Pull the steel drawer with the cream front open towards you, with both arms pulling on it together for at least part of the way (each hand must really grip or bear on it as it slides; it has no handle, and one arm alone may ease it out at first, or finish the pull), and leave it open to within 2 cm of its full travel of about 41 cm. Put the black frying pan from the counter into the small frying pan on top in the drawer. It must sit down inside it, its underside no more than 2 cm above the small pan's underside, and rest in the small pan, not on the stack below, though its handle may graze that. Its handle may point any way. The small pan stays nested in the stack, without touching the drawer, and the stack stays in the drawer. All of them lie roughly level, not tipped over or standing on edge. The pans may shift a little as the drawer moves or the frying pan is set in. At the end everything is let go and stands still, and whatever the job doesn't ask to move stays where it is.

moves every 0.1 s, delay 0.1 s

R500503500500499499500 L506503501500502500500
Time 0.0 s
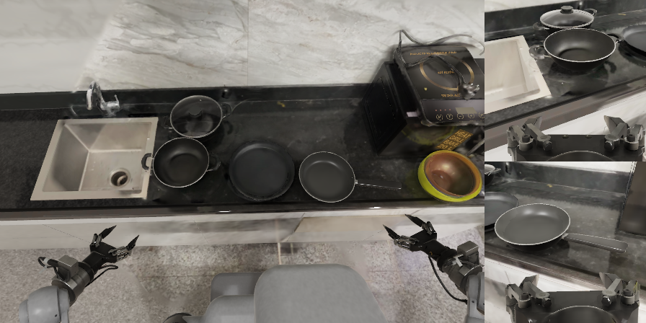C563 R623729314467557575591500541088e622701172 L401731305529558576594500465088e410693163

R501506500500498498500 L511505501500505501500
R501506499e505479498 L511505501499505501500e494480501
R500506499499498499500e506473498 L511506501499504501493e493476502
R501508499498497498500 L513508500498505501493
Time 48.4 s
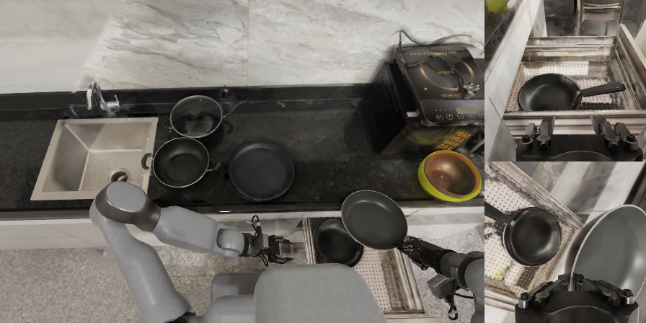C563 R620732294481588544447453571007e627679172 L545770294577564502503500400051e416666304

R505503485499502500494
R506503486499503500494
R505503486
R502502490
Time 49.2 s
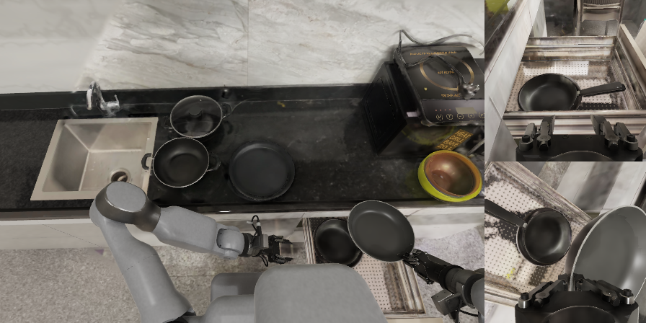C563 R623735285484589544451455574007e618680164 L545770294577564502503500400051e416666304

R502512489498502500494
R502512490
R502512490499502500494
R501511490
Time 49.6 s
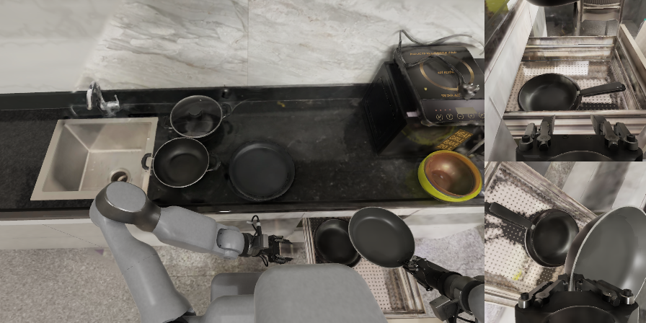C563 R625740281486589543453456576007e614681162 L545770294577564502503500400051e416666304

R499513493
R498515497499501501494e497501498
R498516498e499500499
R498517497
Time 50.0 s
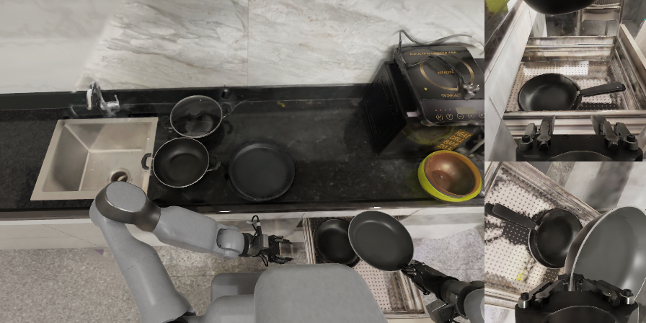C563 R625744279487589543454456577007e612683160 L545770294577564502503500400051e416666304

R498517497
R497516498499500500494
R497516498
R496515498
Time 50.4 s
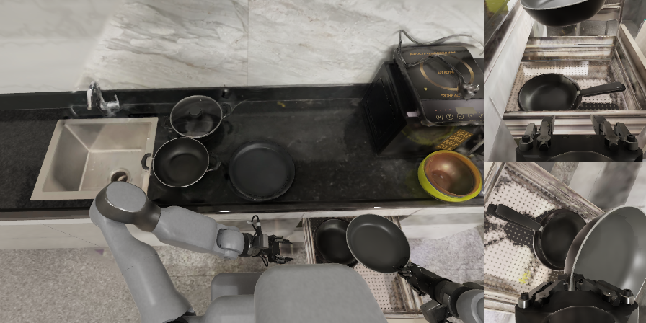C563 R625750278487590542454457578007e611686160 L545770294577564502503500400051e416666304

R497510498e500493499
R497511499499501501494e501489500
R498515498
R497517499
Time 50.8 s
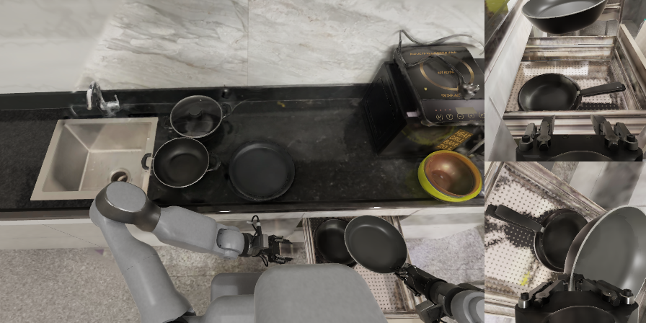C563 R624755278487590542455457579007e611685160 L545770294577564502503500400051e416666304

R497516500
R497516500e504492502
R497516500e505487502
R497517497497500500494
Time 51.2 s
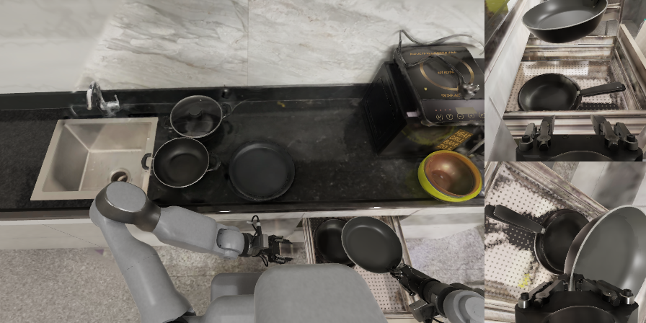C563 R624761279487590542455457578007e611686160 L545770294577564502503500400051e416666304

R497517498
R498512498
R498511499e505486503
R498514500e508481504
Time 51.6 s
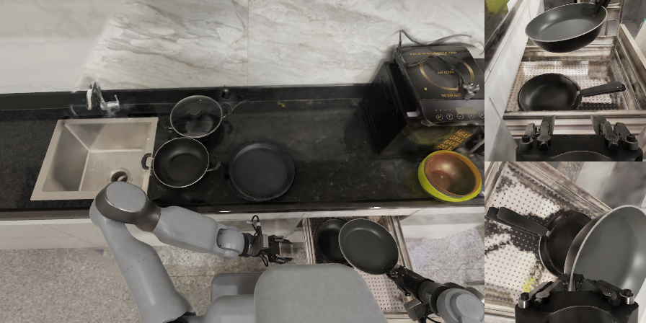C563 R623766279488590541455458579007e613685161 L545770294577564502503500400051e416666304

R497518496
R497517497
R497516499e508491506
R497516500499500500494e511487507
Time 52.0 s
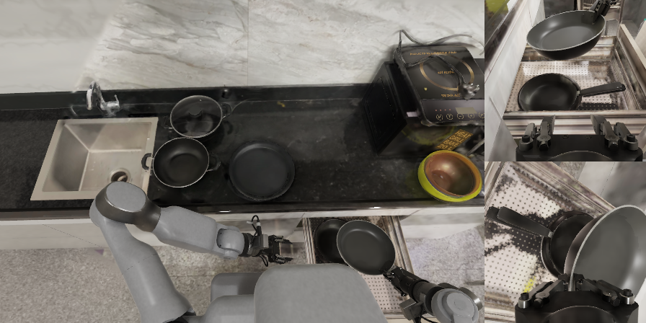C563 R623771279488590541455458579007e614682162 L545770294577564502503500400051e416666304

R497518496
R497517497
R498511499
R498511500499500501494e509492507
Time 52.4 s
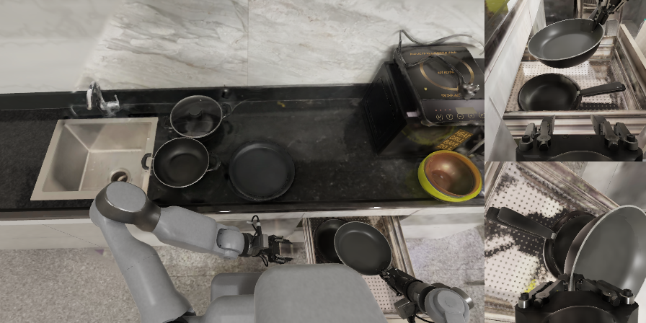C563 R622777279488591540455459580007e618679164 L545770294577564502503500400051e416666304

R498514500e511491508
R497518496
R497517497
R497516499499501500494
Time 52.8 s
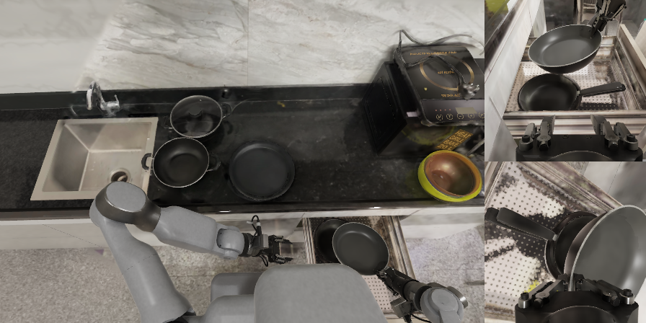C563 R621782279488591539456459580007e620679166 L545770294577564502503500400051e416666304

R497516500
R497516499e510499508
R497516499e511498509
R498512496
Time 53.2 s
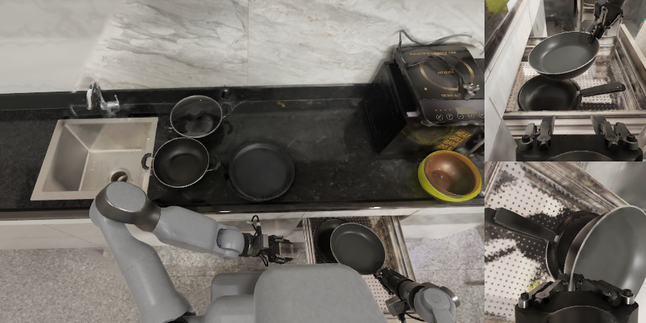C563 R621788280488591540456459580007e623680168 L545770294577564502503500400051e416666304

R498513497
R498514500
R497516501
R497516501
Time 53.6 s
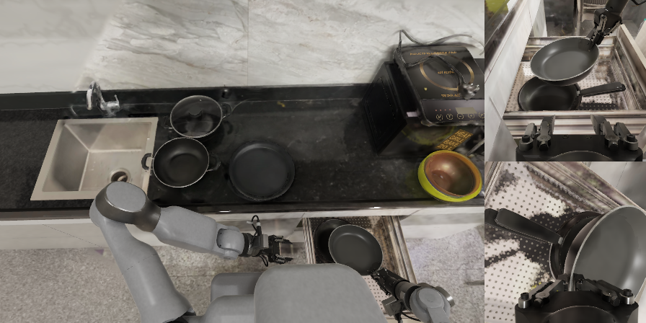C563 R620793279488591539456460581007e624681170 L545770294577564502503500400051e416666304

R497516501
R497516500
R497516501
R497515500499500500494
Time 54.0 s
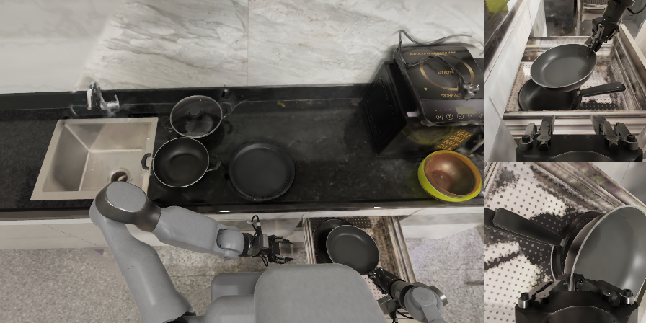C563 R620799280488591539457460581007e627684172 L545770294577564502503500400051e416666304

R498514503
R497514506501500501494
R497514508
R498514506501500501494
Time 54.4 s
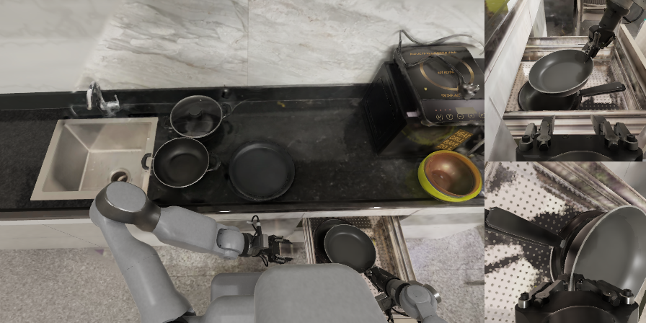C563 R619805283488591540458458580007e630688176 L545770294577564502503500400051e416666304

R498513507
R498513506501500500494
R497511506502500500494
R498509503
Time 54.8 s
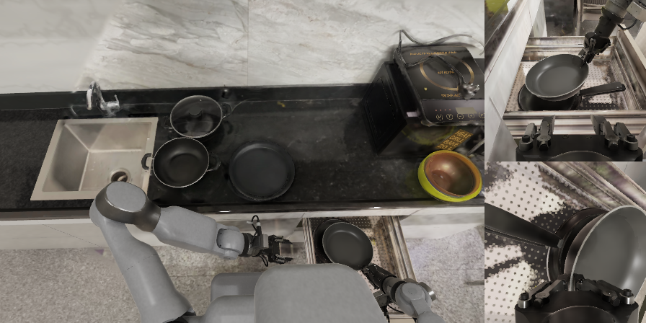C563 R618809286488589543458456580007e632691178 L545770294577564502503500400051e416666304

R498508504e506501508
R498507505501499500494e506502508
R497507505
R499507503501500501494
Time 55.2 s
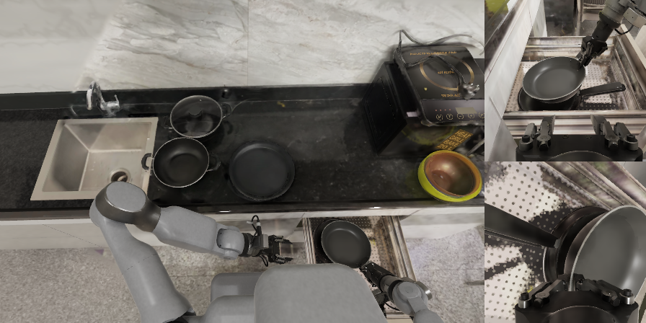C563 R618811288487589544458455579007e633692180 L545770294577564502503500400051e416666304

R499506504
R499506503
R498506503501499500494
R498505503
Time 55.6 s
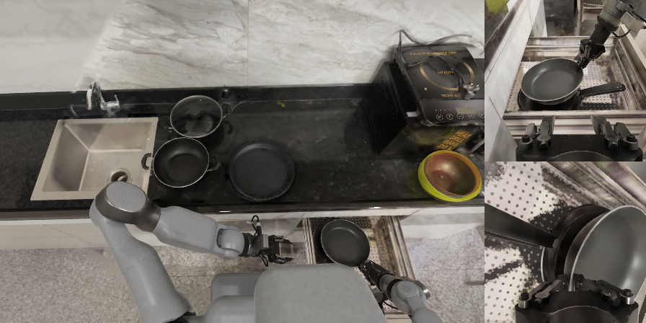C563 R618813290486588546459453578007e634694182 L545770294577564502503500400051e416666304

R498505502
R499504502
R499504502501500500494
R499505502
